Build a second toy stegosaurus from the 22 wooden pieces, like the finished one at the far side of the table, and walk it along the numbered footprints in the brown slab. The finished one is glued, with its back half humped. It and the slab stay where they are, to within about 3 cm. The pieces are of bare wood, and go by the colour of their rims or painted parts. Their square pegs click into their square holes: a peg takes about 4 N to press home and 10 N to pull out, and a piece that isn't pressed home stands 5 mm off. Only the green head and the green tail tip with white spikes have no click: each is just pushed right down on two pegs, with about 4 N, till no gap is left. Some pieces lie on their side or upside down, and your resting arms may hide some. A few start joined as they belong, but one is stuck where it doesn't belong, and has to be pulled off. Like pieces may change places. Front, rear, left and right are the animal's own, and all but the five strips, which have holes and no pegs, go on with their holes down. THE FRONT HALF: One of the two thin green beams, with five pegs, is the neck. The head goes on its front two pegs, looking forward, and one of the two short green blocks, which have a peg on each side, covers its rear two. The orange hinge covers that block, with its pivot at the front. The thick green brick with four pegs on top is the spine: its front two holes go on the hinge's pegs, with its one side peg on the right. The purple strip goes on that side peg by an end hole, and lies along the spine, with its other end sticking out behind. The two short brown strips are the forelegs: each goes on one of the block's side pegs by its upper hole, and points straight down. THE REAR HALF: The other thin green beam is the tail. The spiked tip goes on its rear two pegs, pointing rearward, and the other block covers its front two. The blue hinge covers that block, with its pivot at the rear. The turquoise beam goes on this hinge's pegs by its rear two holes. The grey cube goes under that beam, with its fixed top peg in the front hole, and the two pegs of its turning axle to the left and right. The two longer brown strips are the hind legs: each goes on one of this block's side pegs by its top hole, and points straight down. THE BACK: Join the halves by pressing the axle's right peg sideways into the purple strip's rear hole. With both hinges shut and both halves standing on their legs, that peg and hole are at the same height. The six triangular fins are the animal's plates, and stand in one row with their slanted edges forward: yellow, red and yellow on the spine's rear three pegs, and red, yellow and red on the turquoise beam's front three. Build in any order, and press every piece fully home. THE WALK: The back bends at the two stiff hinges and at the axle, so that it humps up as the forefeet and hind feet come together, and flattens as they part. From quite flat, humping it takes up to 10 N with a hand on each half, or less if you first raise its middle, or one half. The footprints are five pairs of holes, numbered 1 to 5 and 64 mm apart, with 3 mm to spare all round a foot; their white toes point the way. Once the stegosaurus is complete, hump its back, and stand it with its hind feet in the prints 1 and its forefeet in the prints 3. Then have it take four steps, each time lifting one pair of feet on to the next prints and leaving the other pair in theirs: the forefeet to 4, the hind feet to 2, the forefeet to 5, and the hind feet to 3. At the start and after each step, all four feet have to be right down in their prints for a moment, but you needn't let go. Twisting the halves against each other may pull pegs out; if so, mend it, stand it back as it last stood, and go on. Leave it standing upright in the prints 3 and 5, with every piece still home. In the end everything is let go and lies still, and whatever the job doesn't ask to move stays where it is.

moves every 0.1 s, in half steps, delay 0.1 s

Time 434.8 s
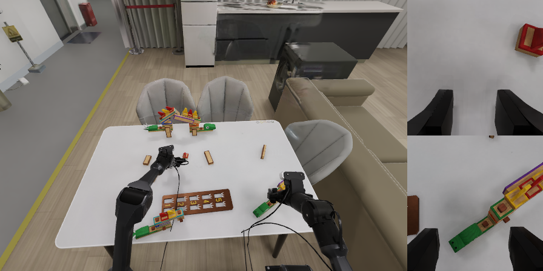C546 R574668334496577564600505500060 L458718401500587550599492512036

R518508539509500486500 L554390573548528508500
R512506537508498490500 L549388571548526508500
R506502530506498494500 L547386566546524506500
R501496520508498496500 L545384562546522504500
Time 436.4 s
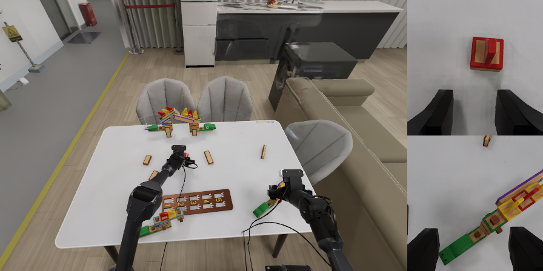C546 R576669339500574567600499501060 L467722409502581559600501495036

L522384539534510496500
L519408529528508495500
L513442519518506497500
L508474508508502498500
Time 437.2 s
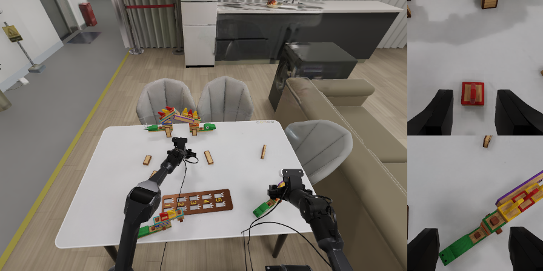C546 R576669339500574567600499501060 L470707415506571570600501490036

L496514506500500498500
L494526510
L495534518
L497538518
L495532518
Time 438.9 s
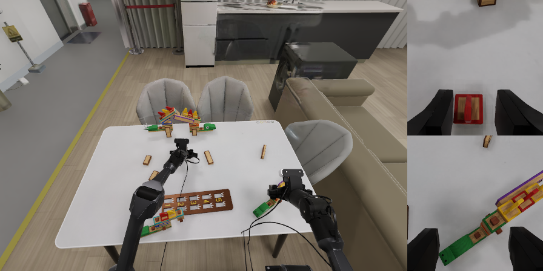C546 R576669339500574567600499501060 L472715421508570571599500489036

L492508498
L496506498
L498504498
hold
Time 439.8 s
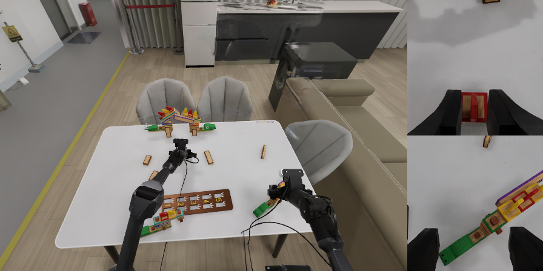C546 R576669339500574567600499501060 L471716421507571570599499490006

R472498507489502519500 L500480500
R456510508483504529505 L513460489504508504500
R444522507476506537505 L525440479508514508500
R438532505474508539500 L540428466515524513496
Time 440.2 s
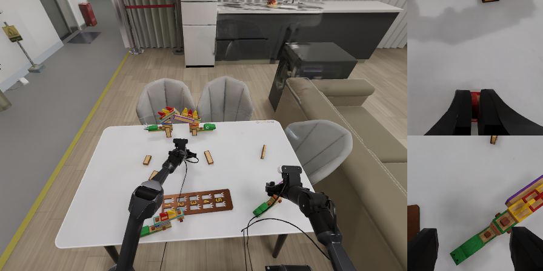C546 R571669341492578562599511499064 L470713419508571570599501488005

R436534503474508541500 L552426455519530515496
R452524500481506529500 L548444466517526513496
R452522498479506529500 L550448462517528513496
R446522495476506531500 L550450454519532513496
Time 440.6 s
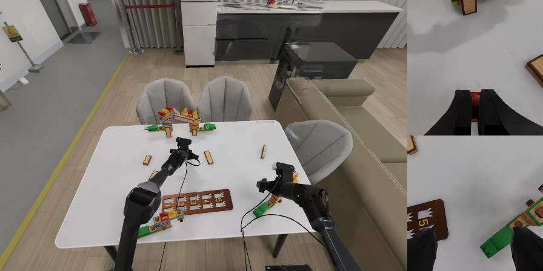C546 R564674343482582554596527491064 L476704413512567573596509475006

R454518494481504527500 L542460462517526511496
R450518491479504527500 L548458456519530511496
R444520491476504531500 L549458448519532511496
R450516489479504527500 L542466454516526509496
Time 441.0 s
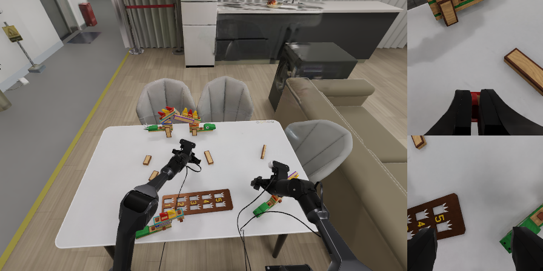C546 R558677344472584546591539484064 L481699405519563575591518462006

R447516487477506527500 L547468448516528507496
R443514485475506529500 L549470438516532507496
R449512483477504527500 L545476444512528505496
R447512483475504529500 L545478440514530507496
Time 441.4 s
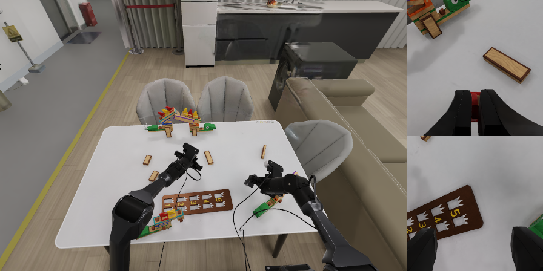C546 R551680345464585539584548475064 L486694396527559576583526451006

R441510483472504531500 L545482432514532507496
R445508481475504529500 L541486436512530507496
R443506477473504529500 L543488432512530505496
R441504475471504529500 L544492426512532505496
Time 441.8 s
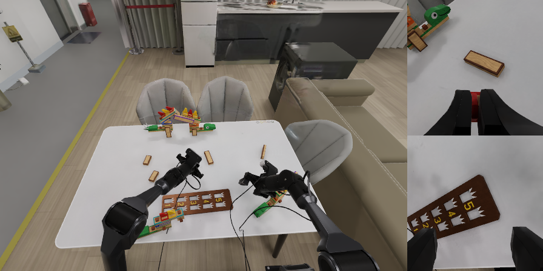C546 R546683346456584532577554466064 L490690385536556575574533441006

R441504475471502529500 L542496428510530504496
R441502473471502529500 L540500424510532504496
R439500473470502531500 L538502420510532503496
R439496473471502529500 L536504420508530502496
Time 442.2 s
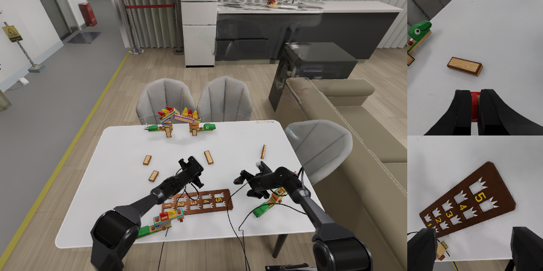C546 R539685347448582525569557456064 L494687373546553572562539432006

R437494473470502531500 L534508418506530502496
R435492473468504532500 L532510416506532502496
R439490471470502531500 L530514425504528500496
R435488471466502534500 L528518425502526500496
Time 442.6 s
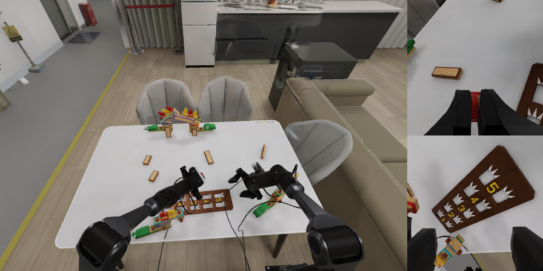C546 R533687348440578519559559444064 L497686360555550567549545425006

R429486470462504536500 L526522425500526500496
R440482467470500531500 L523524447498520500496
R438478467470500531500 L520526455498516498496
R435476469468500534500 L518528457496514496496
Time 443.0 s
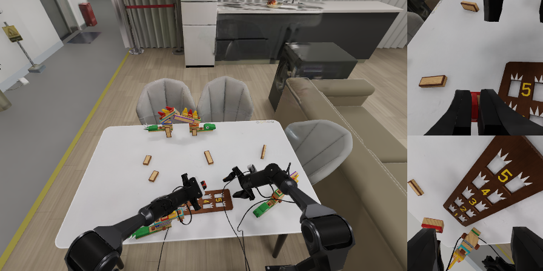C546 R527689349433573514549557434064 L498686350562549562540548422006

R444474467472498531500 L516528467496512498496
R446474465473498529500 L515532473494508498496
R446470465475496529500 L515536479494508498496
R450468463477494527500 L515536483492506498496
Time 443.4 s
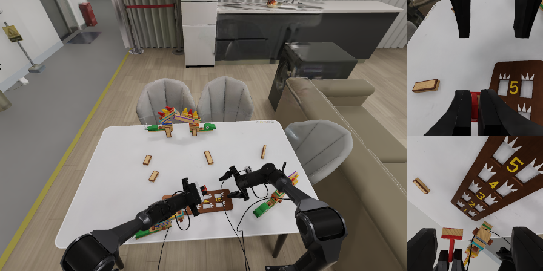C546 R522691351428569510540553425064 L499687345565548559535550421006

R452468462479494525500 L514530491492502496496
R456466462481492525500 L512526495492500496496
R456464462483492525500 L512524497492500496496
R458466462485492523500 L512524497490500496496
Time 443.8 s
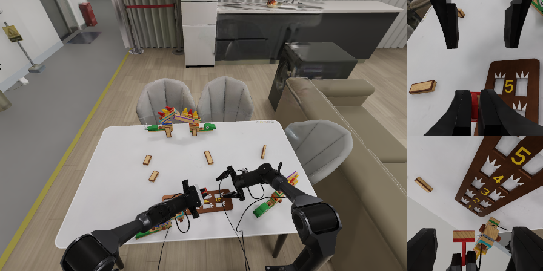C546 R518693351425566508535550421064 L499688344566548558534550420006

R458466460485490521500 L512524499490500496496
R458466460487490521500 L512524499490500496496
R462466462487490519500 L510522499492500496496
R468462462489492519500 L508516498494500498496
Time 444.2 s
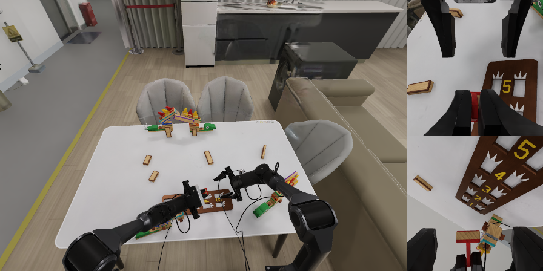C546 R516694351424564506534547419064 L500690344566549557534548419006

R472460463491490518500 L504508500
R474458463493490518500 L500504500
R474458463493490518500
R476456463493490518500
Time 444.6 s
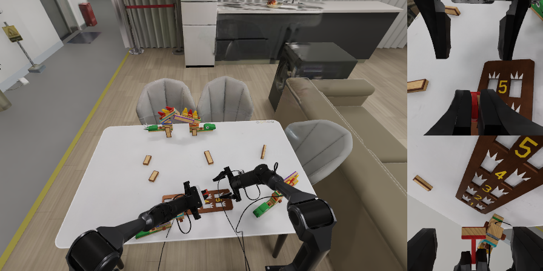C546 R515695351423564506533547418064 L501691344567549556535546418006

R476458461493490518500
R478462463493490516500
R484470465495490512500
R491480474496490508500
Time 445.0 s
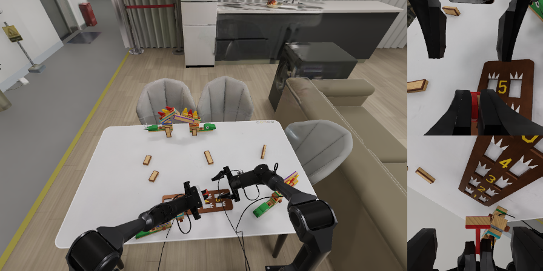C546 R513691349420560504531547418064 L501691344567549556534546418006

R497490482498494504500
R499496490
hold
hold
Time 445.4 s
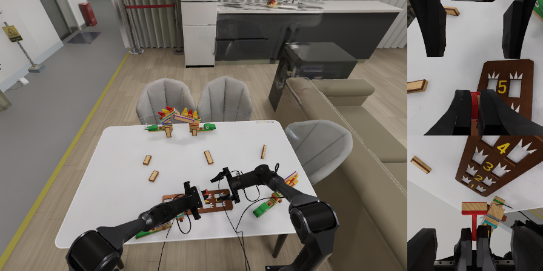C546 R512689347419558501533547418064 L501691344567549556534547418006

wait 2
R490508499
R480514499
R472520501502502498500
R470528504
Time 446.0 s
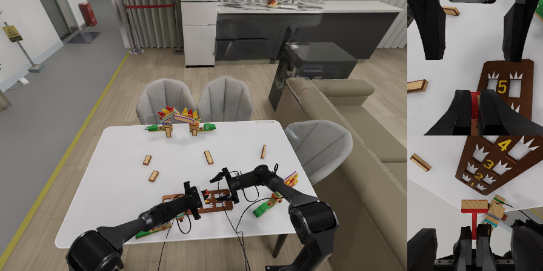C546 R510689346418558501533548419064 L501691344567549556534547418006

R480528507500504496500
R484528507498504496500
R486526509498504496500
R486526507498504496500
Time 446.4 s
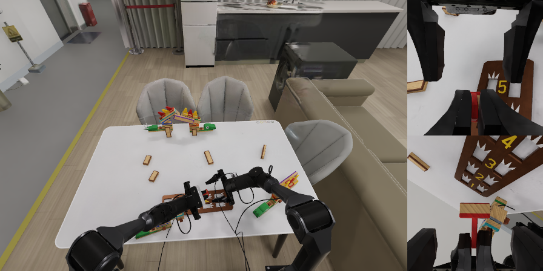C546 R506692345419558501533548419064 L501691344567549556534547418006

R488524507
R488522507
R488522507
R488522507500504496500
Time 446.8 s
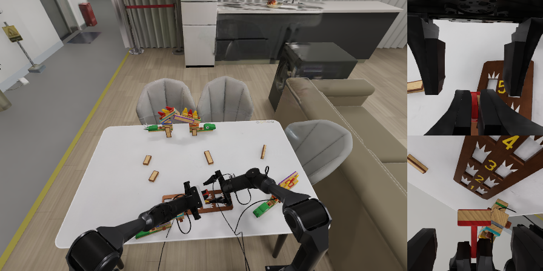C546 R503694345419559502533548418064 L501691344567549556534547418006

R492518508
R498514508
R502512506
R502512506
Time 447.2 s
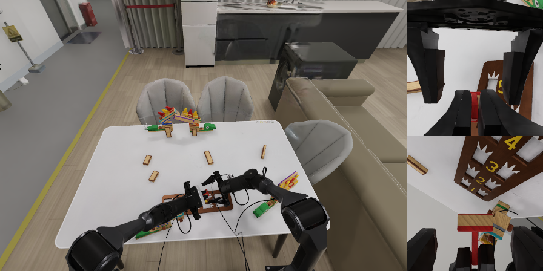C546 R502695346419559503532548418064 L501691344567549556534547418006

R502512506
R502512506
R502510504
R502506504
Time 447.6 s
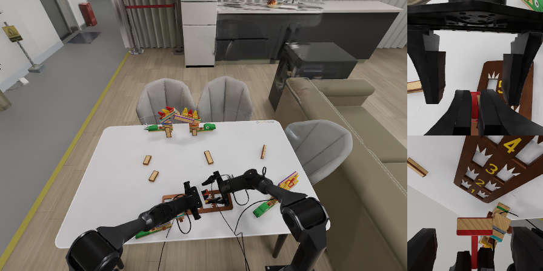C546 R502696346420560503532547418064 L501691344567549556534547418006

hold
hold
hold
hold
R500500500500500500460
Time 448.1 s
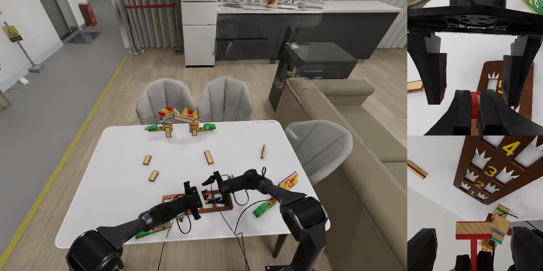C546 R502696346420560503532547418064 L501691344567549556534547418006

R500500500500500500460
R500500500500500500460
R500500500500500500470
R500500500500500500471 L500500500500500498530
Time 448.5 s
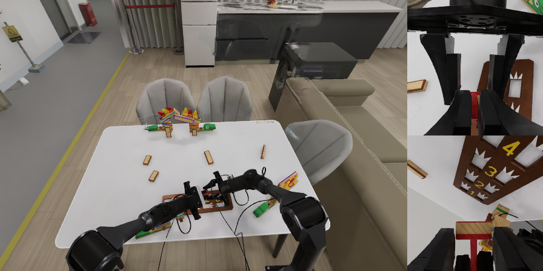C546 R502696346420560503532547418030 L501691344567549556534547418006

R500500500500500500471 L500500500500500498530
R500500500500500500471 L494496498500500500521
L488496493
L479492487
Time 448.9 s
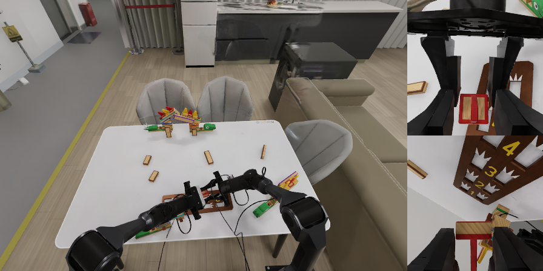C546 R502696346420560503532547418030 L501690343568548556534547418034

L473490483
L469492480
L471494481
L473498485
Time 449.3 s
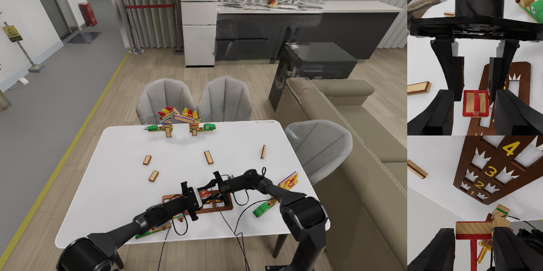C546 R502696346420560503532547418030 L498687341569547556534547419034

L479504489496496504500
L480506491496496504500
L478508491496494504500
L476508491498494504500
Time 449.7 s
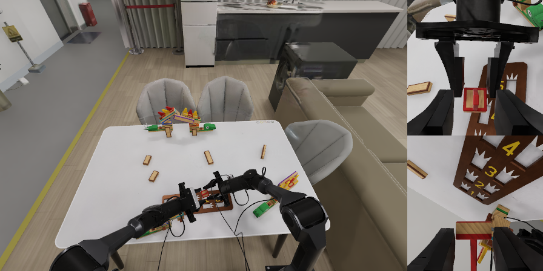C546 R502696346420560503532547418030 L496685339569546555534547418034

L474508493498494506500
L478510497496494506500
L482514499496494506500
L484518501496494506500
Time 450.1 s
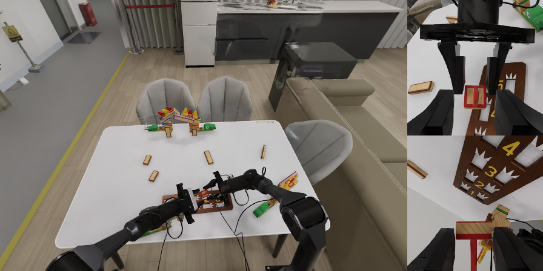C546 R502696346420560503532547418030 L495683337569546556534547419034

L484518503496494506500
L486518503496494506500
L486518503496494506500
L488514501496496504500
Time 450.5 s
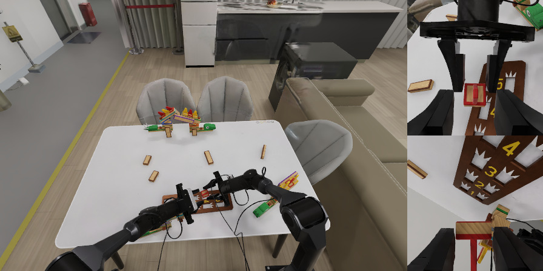C546 R502696346420560503532547418030 L494684337568547556535547419034

L492510502
L496506502
hold
hold
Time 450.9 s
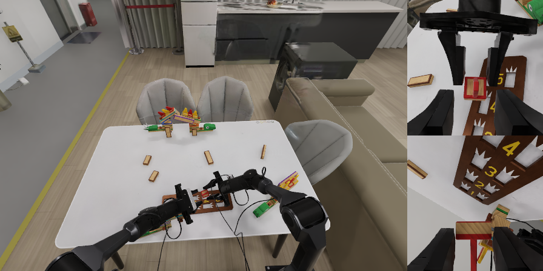C546 R502696346420560503532547418030 L493685338567548557535546419034

hold
L480480505502492498500
L459458510504484496500
L462460508504486496500
R490490492492500502490 L457458520506480496500
R481482485486500503490 L448458531506474496500
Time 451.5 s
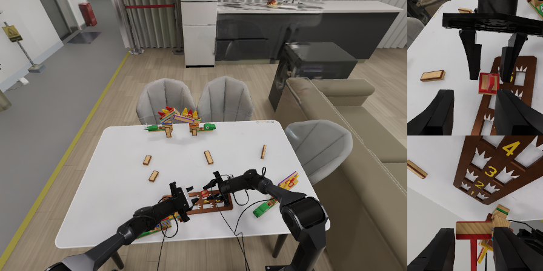C546 R502696346420560503531546417030 L487680339564545563542547423034

R477478481484500503490 L446460537506470496500
R457474470474498505490 L442458541504466494500
R440472461468498506490 L438454545504464494500
R442476463470498506490 L446458539506468496500
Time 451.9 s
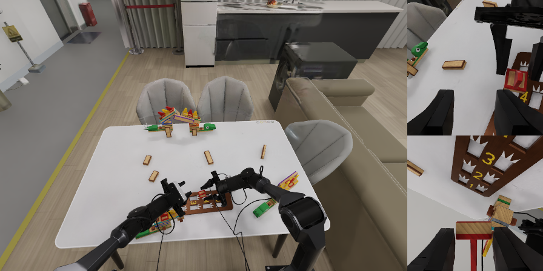C546 R496693343419559497530536412030 L478675345552543573556548432034

R440478457466498504490 L442462535502466494500
R436476453464498502490 L434464535500464494500
R450478461470500502490 L444468529500470494500
R454478462472498501490 L441470525498468492522
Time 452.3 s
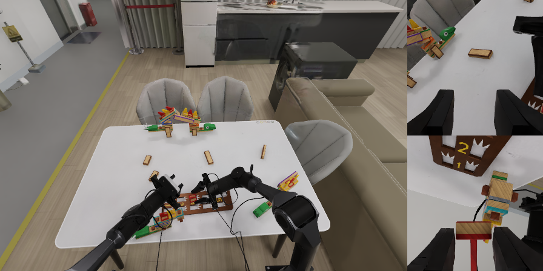C546 R486691336419556486530520407030 L468671350538543582569546444034

R454478460472498501490 L435472523495464490522
R456480462472498501490 L427476518491460490512
R460482462474498501490 L427482512487460485500
R468492468480498499490 L434490505483462483500
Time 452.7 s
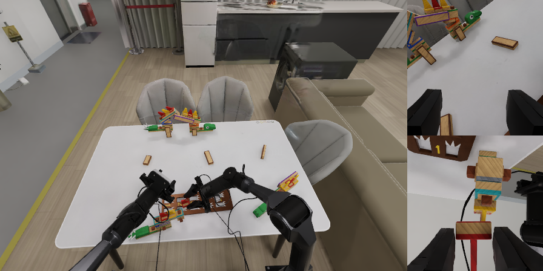C546 R480689331419555477531506405030 L456669352522546586583538458056

R473498475484500499490 L440494499481464481500
R481508483490500501490 L450498491479468481500
R484514491 L457500488479472479500
R488514497 L465502484479474479500
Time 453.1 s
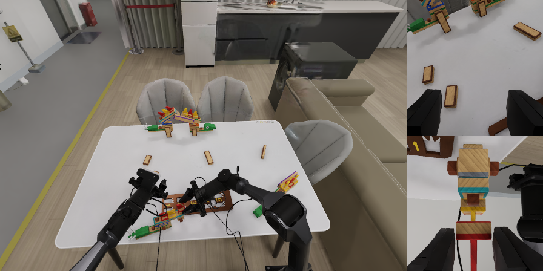C546 R476691327421554473532500405030 L447671350510557582594521474057

R490512497 L471502485479476477500
R494506498 L477502483481476475500
R496500498 L479502481481476473500
R496496498 L483502481481476473500
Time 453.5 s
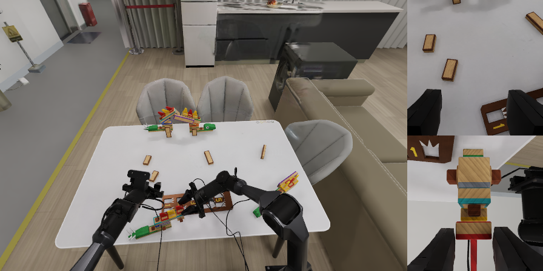C546 R476694327420554473532500405030 L442674345507567574599503488057

R498494498 L485504481481474473500
R498492496 L487504479483474471500
R498492496 L489504479483474471500
R498492498 L493500490489484481500
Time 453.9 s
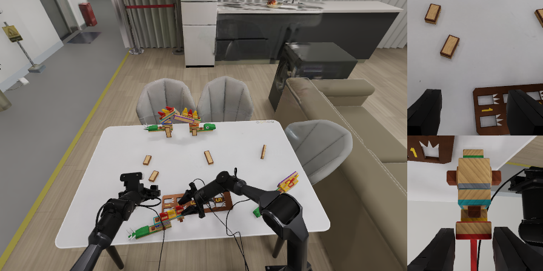C546 R475694327420554473532499405030 L440676340508574566599485505057

R498494498 L494500492491484484500
R498494498 L494498492491484484500
R500494498 L494500492491482484500
R500494500 L496498496495490490500
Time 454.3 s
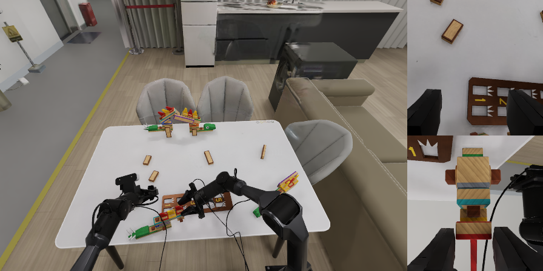C546 R475694327420553473531499405030 L439677337509578562596476516057

R500496500 L496498496495490490500
R500496500 L496500494493488488500
L496502492491484486500
L496502494493486488500
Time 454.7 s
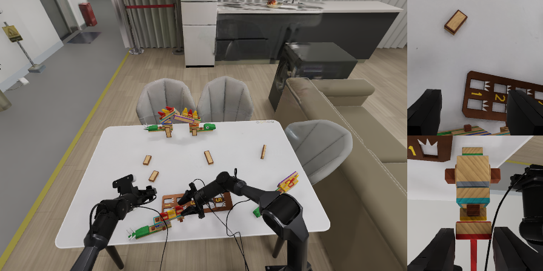C546 R475693327420553473531500405030 L439678335510580559592470525057

L496498500494492494500
L498496504
L498496504
L500498506
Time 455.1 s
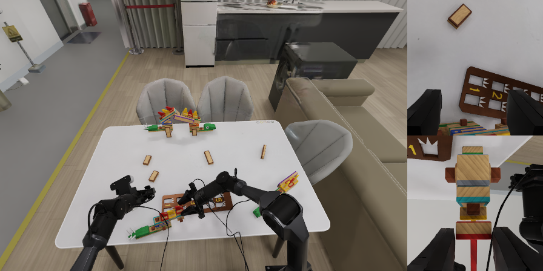C546 R475693327420553473531500405030 L439677334511581558590467529057

L500500506
L500500506
L500504504
L500504502
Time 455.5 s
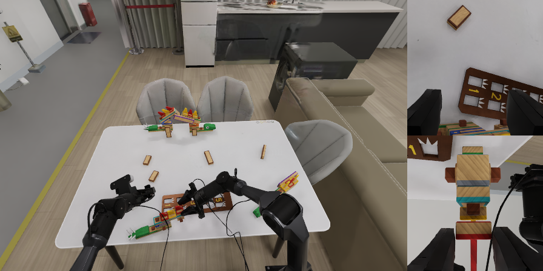C546 R475693327420553473531500405030 L439677335511581558590467529057

hold
hold
hold
L496504492494490492500
L495508482489480481500
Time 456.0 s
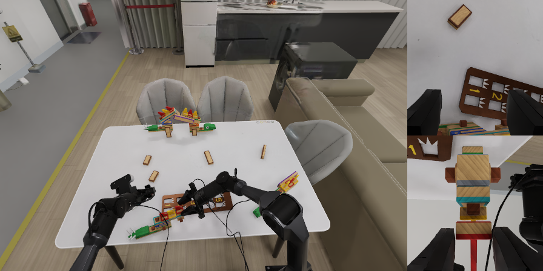C546 R475693327420553473531500405030 L438678335511581557590467530057

L495512474483470473500
L498512470480466469500
L500512468480466467500
L502510468480466467500
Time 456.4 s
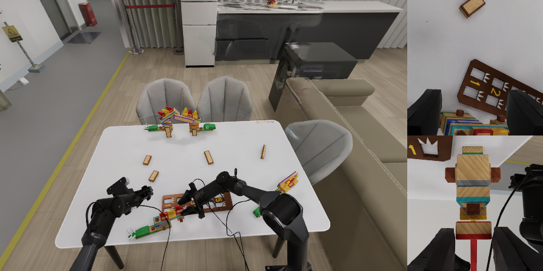C546 R475693327420553473531500405030 L437680331512585551578460548057

L504510470482464467500
L506510468482464467500
L506512468480464469500
L508516466478464469500
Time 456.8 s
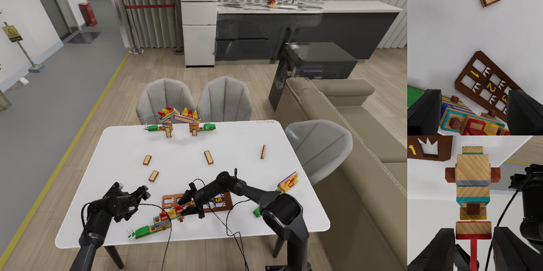C546 R475693327420553473531500405030 L436681328516587546560454566057

L510518464476464467500
L512520465476464467500
L514522463476464465500
L518524463474464465500
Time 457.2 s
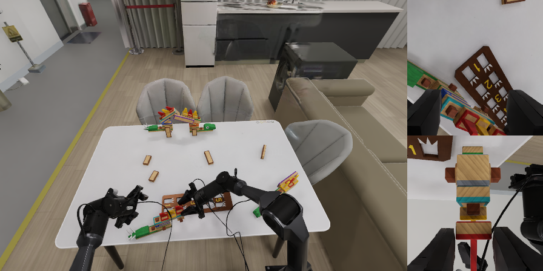C546 R475693327420553473531500405030 L436682324520589541538454580057

L520524463474464463500
L524522465474466463500
L528524465474468461500
L532524466472468461500
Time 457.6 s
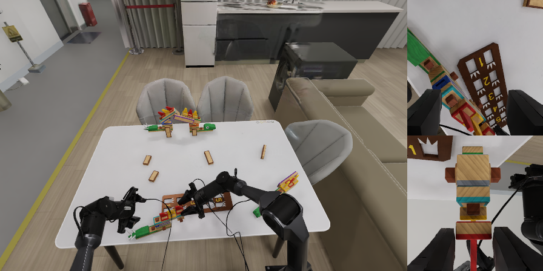C546 R475693327420553473531500405030 L437684322526589538514458590057

L534524466470468458500
L536526468470468456500
L537526472470470454500
L541526474470472452500
